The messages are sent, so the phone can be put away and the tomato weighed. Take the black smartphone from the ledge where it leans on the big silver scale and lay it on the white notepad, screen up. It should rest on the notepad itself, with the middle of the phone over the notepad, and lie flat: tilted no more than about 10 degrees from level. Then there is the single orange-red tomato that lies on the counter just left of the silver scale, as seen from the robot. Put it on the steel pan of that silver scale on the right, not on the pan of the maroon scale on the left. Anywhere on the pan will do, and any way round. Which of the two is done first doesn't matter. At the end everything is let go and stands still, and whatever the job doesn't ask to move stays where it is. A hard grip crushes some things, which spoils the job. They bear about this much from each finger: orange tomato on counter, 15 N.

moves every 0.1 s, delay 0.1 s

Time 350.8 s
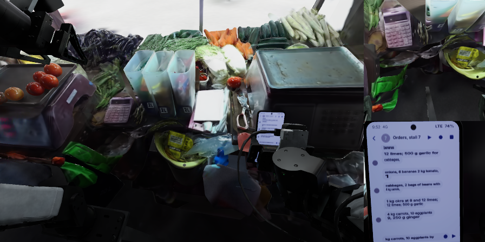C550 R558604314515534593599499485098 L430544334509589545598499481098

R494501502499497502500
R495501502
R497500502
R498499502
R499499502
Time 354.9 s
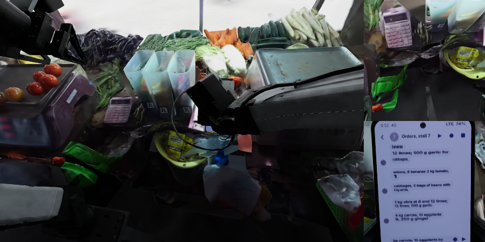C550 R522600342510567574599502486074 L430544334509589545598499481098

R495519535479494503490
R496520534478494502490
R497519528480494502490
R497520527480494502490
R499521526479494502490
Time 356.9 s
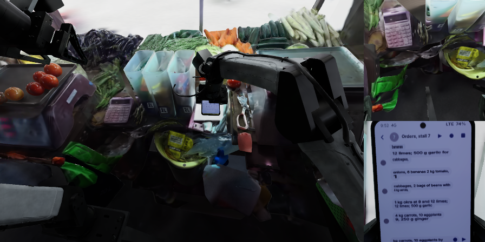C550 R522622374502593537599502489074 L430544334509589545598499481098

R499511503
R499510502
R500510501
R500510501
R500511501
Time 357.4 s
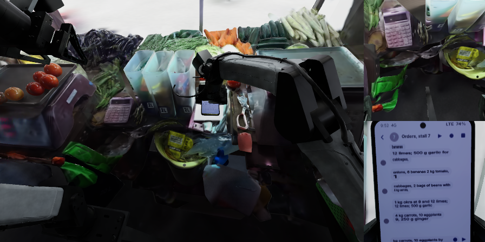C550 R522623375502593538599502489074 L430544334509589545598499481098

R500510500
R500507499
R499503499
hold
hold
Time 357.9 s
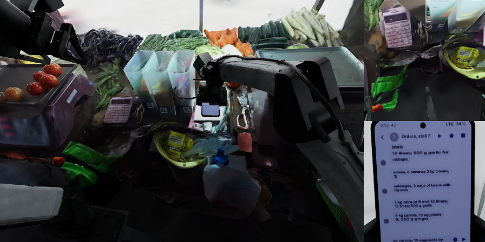C550 R522626375501593537600502490074 L430544334509589545598499481098

R499499500500499501520
R499500500500499501520
R499500500499500501515
R502501496
R503501496
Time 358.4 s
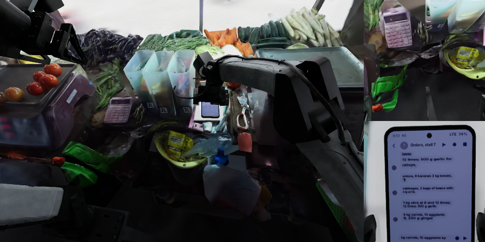C550 R521625376499592538600504491092 L430544334509589545598499481098

R503501496
R502490498500501500500
R502479499502501500500
R502462492503500499500
R503445486504499498500
R506437486504493494500
R508436491506487490500
R511450494504482486500
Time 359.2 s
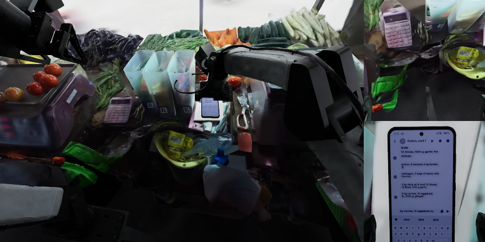C550 R523615372500593538600502494092 L430544334509589545598499481098

R513464495502479484500
R513470496501477482495
R513468498502476482495
R512464500503475483495
R513462500504475483500
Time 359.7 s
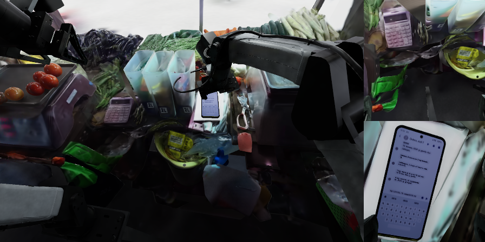C550 R527607370506593537597486520088 L430544334509589545598499481098

R514461502504475483500
R515462505505475484500
R516466508504475484500
R516470509504475483500
R516473510504475483494
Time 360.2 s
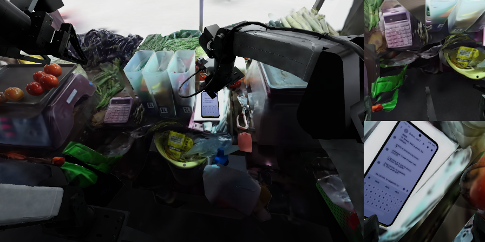C550 R531602371511592539582470548087 L430544334509589545598499481098

R515476511504475483494
R514476511504475483495
R514476512504475484500
R514476513505475484500
R513476514505476485500
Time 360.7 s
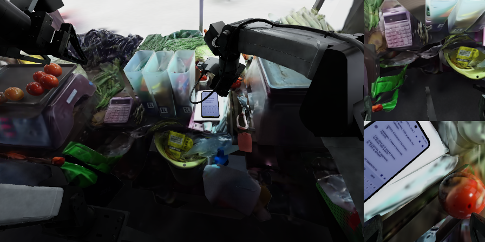C550 R537601373516590541557458571081 L430544334509589545598499481098

R509477511505482488500
R508477510505484490500
R507478509505485490500
R507478509505484490500
R506479508505488493500
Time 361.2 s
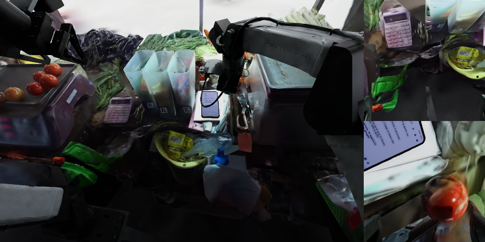C550 R540600376518588544533453582081 L430544334509589545598499481098

R506479508505488493500
R507479509506488492500
R507479508505488493500
R505479507506492495500
R502479506506495497500
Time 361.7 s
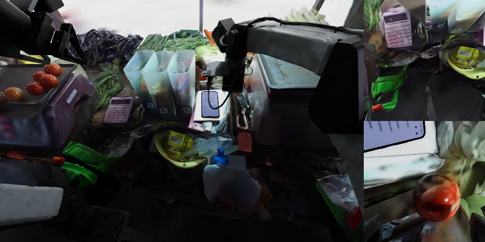C550 R543599378519587546517451586081 L430544334509589545598499481098

R500479504506498499500
R499480503505499499500
R500480503505500500500
R500480503505500500500
R499482502505500500500
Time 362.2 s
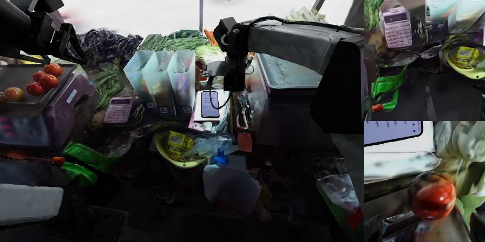C550 R544598378519586547513450586081 L430544334509589545598499481098

R499486502504500500500
R499494501
R500503500
R500507499
R500507499
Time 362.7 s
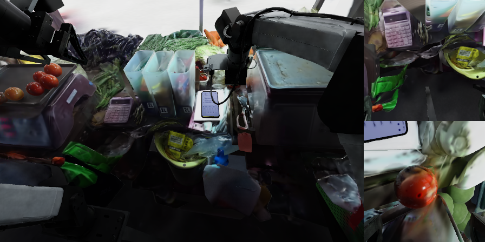C550 R544593379519583552514446583081 L430544334509589545598499481098

R499506499
R499505500
R500504500
R500505500
R500505500
R499504500
R500504500
R502513505497500501495
R504522509494499502495
R502521508494499502495
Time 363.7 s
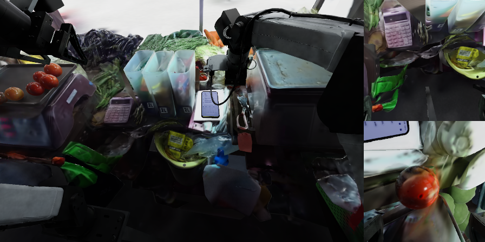C550 R544594380519584551514446583078 L430544334509589545598499481098

R504522506493499502495
R505519504494499502495
R503515506495498503500
R502515504495498502500
R501515503495499502500
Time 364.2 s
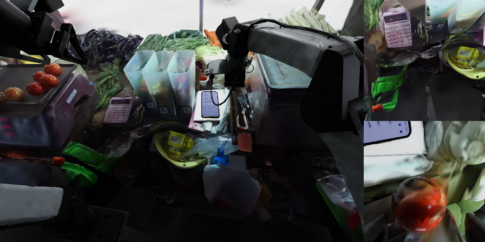C550 R545601384517586548514450585072 L430544334509589545598499481098

R501514501496499502500
R500512500496499502500
R501512501496499502500
R502513502496499502500
R502512501496499501500
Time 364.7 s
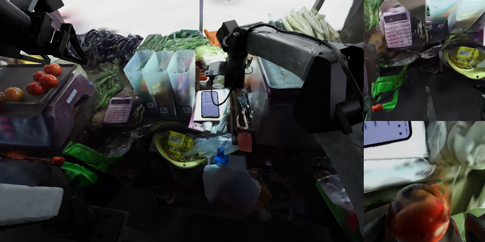C550 R546604386516587546514452586072 L430544334509589545598499481098

R502509499496499501500
R501505498497499501500
R500503498
R500503497
R500503497
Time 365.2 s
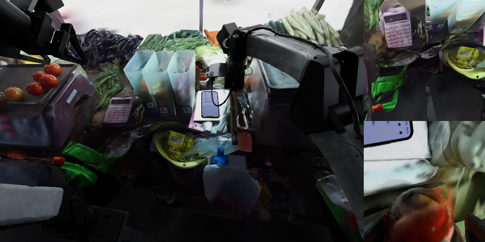C550 R546606386516588545514453587072 L430544334509589545598499481098

R500503498
R500502499
R500502500
hold
hold
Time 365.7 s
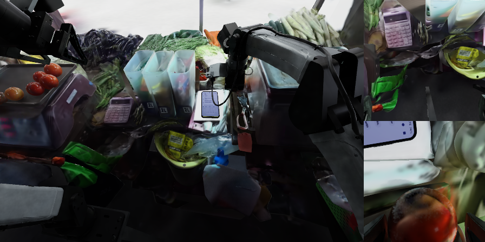C550 R546607386515589543514455588072 L430544334509589545598499481098

hold
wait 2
R500500500501500500495
R500500500500500500495
R500500500500500500495
R500498500501500500495
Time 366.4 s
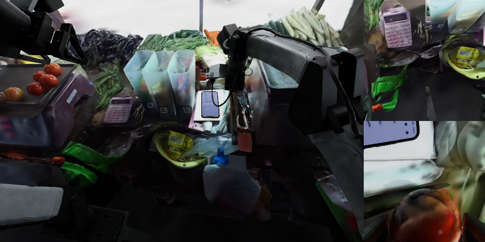C550 R546608386515589543514455588067 L430544334509589545598499481098

R500498500501500500495
R500499500501500500495
R500496501501500500495
R500496499500500500495
R500495499
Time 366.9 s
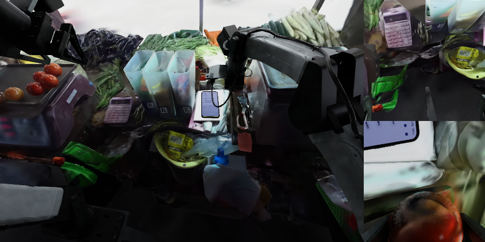C550 R546609386515589543514455588059 L430544334509589545598499481098

R500495499
R500495499
R500496499
R499496501501500500495
R499496502502500501495
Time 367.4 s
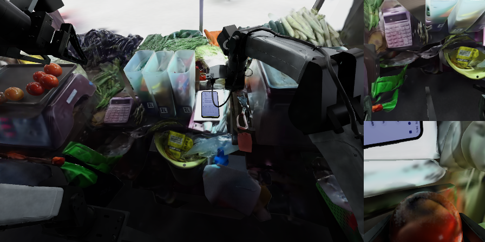C550 R546608385515590542514456589057 L430544334509589545598499481098

R499496502502500501495
R499497502502500501495
R499497502502500500495
R499496502501500500495
R497486502503500501508
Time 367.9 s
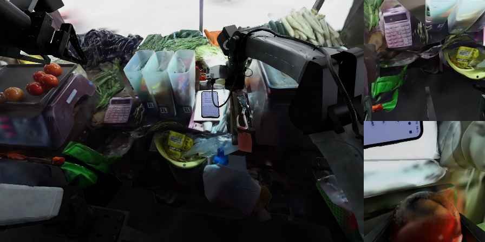C550 R546609385515589542514456589054 L430544334509589545598499481098

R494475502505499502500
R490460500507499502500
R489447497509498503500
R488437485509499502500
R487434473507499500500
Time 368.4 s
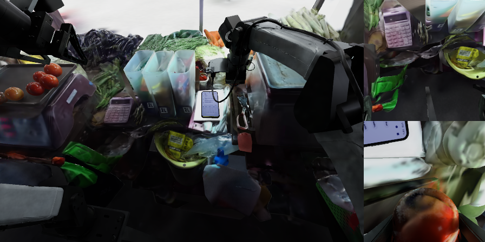C550 R545599385513587547514451586054 L430544334509589545598499481098

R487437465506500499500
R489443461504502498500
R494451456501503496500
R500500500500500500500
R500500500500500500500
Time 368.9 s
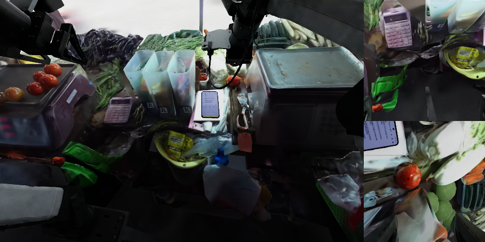C550 R539570374510581558513441580053 L430544334509589545598499481098

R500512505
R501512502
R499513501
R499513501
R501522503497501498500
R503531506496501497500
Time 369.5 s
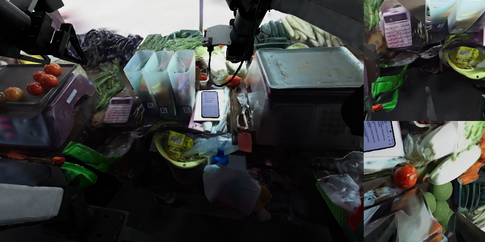C550 R539569374509580559513440579053 L430544334509589545598499481098

R506543509494502496514
R508550512494502496508
R509548512495503496500
R510551511494503495507
R509545511495503495509
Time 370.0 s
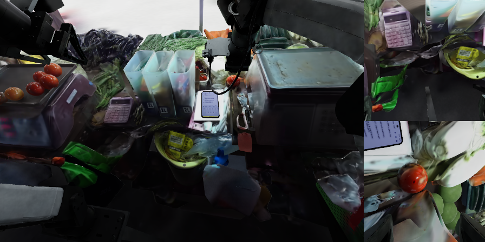C550 R540579376512583555513444582063 L430544334509589545598499481098

R508541511496502496506
R508539509496502496500
R509536508496502496508
R508533507496502496508
R507531505496502496505
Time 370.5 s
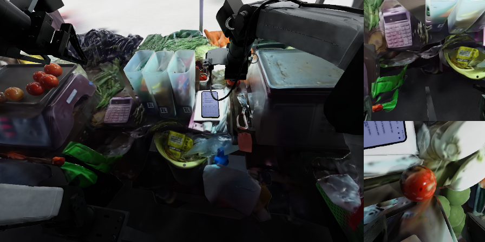C550 R542588379514584553513446583074 L430544334509589545598499481098

R506529504496502496500
R506527504497502496500
R507526504497502496500
R507526504497502496500
R507525503496502497500
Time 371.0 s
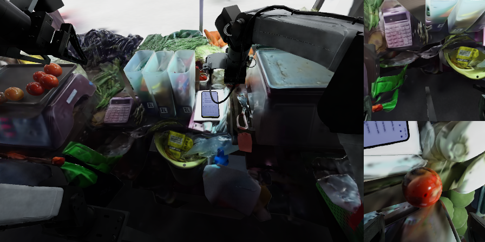C550 R542592380515584552513446583076 L430544334509589545598499481098

R507524502496501497500
R506521502497501497500
R505517502497501497500
R504517501497501497500
R504518501497501497500
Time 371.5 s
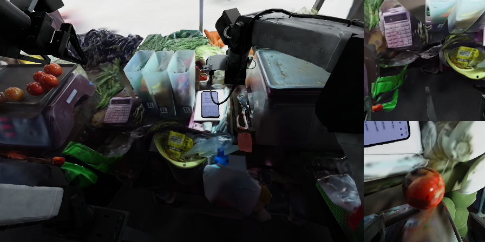C550 R543594380516585551513447584076 L430544334509589545598499481098

R504515500498501498500
R503508500
R502501501
hold
hold
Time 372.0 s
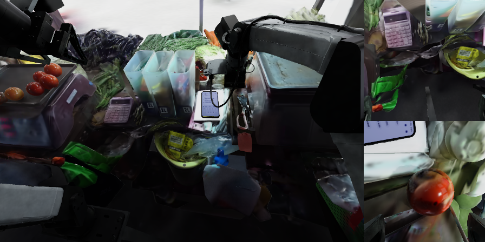C550 R544598380518585549513448585076 L430544334509589545598499481098

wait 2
R503509504498500500500
R505516509
R507522513497499501500
R507522513496499502500
R502511510498499502500
R498506508499498503496
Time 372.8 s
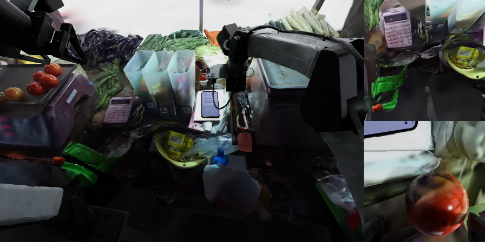C550 R548606384520586546514451586076 L430544334509589545598499481098

R496505505498498503500
R495504503498498503500
R497507503498498502500
R499509500497498502500
R499508502497498502500
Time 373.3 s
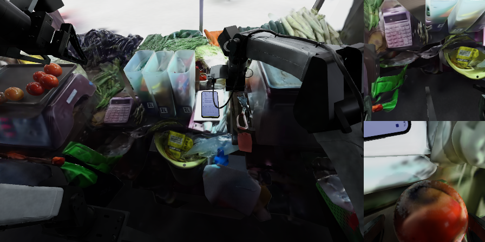C550 R548608387519587546514451586074 L430544334509589545598499481098

R498506502498498502500
R497505502498498502500
R497507501497499502500
R498509502497499502500
R499509500497499502500
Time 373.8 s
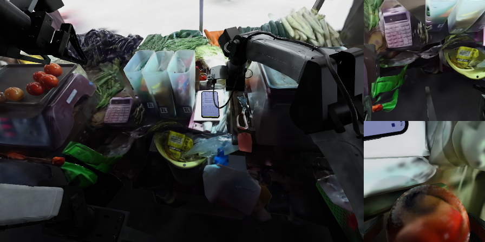C550 R548610389518587547514451586074 L430544334509589545598499481098

R499509496496499501500
R499509495496499501500
R499509495496499501500
R499509495496499501500
R499509495496499501500
R499509495496499501500
R499509495496499501500
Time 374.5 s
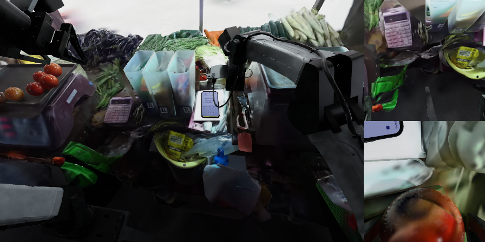C550 R548610390517587547514451586074 L430544334509589545598499481098

R499508495496499500500
R499508495497499500500
R500508495497499500500
R500508495
R500508495
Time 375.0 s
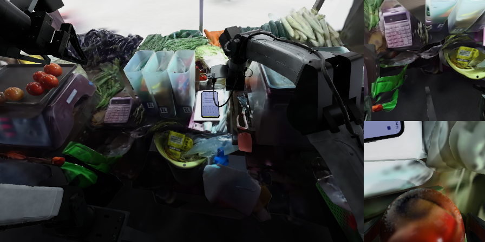C550 R548610390517587546514451586073 L430544334509589545598499481098

R500508495
R500508495
R500508495
R500508495
R500508495497500500495
R500508495497500500495
R500507496498500500495
R500506497498500500495
R500506497499500500495
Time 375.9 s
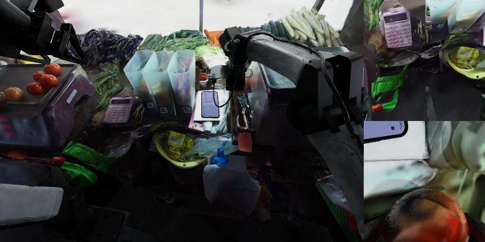C550 R548610389516588545513452587067 L430544334509589545598499481098

R500505498499500500495
R500505499
R500504499
R501504499
R501504499
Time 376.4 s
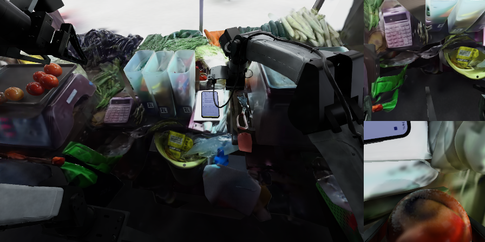C550 R548611389516588545513453587062 L430544334509589545598499481098

R500504499
R500504499499500499495
R500504499499500499495
R501504499
R501503499
R500502499
R500502499
R501502499499501499495
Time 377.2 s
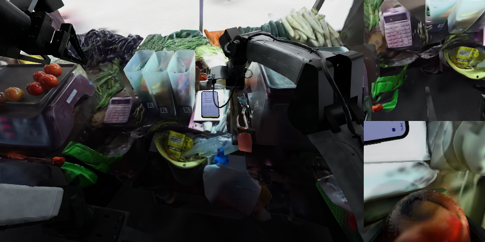C550 R548611389516588546513452587058 L430544334509589545598499481098

R501502499500501499495
R501502499
hold
R501502498
R501502498
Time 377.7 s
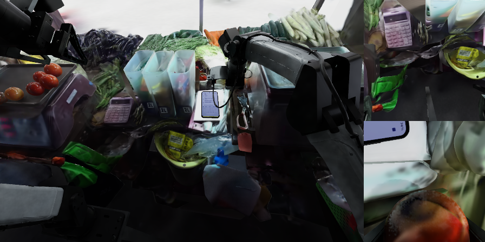C550 R548611389516587546513452587055 L430544334509589545598499481098

R501502498499500500495
R501502498499500500495
R501502498499500500495
R501502499499500500508
R501502499
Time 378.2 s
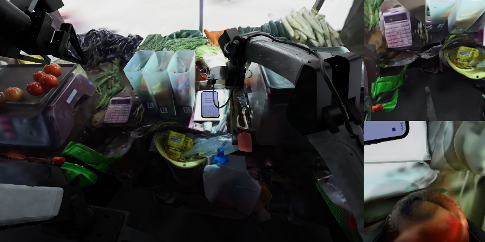C550 R548611389516587546513452587053 L430544334509589545598499481098

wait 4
R498491499501500501500
R495481500503499502500
R492469499505499502500
R489457498507498503500
R487442490508499503500
R486426483509499502500
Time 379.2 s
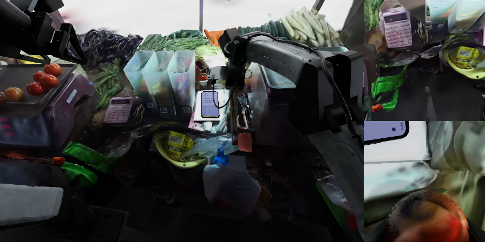C550 R548611389516587546513452587053 L430544334509589545598499481098

R486429487510499502500
R486431499513500504500
R486415499517501505500
R490418503518502505500
R492419506519502505500
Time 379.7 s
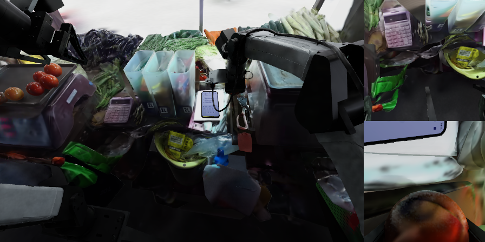C550 R546609379518591538510460591053 L430544334509589545598499481098

R491423513520501505500
R489416503520502504500
R490421504519502504500
R490422506519502504500
R491425512520501505500
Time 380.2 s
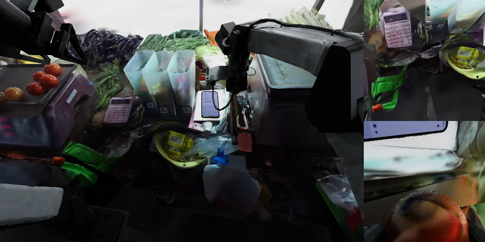C550 R544602375517591538510460591053 L430544334509589545598499481098

R492415502520502504500
R493418502519502503500
R493419504520502504500
R493426510520502504500
R493418499519503504500
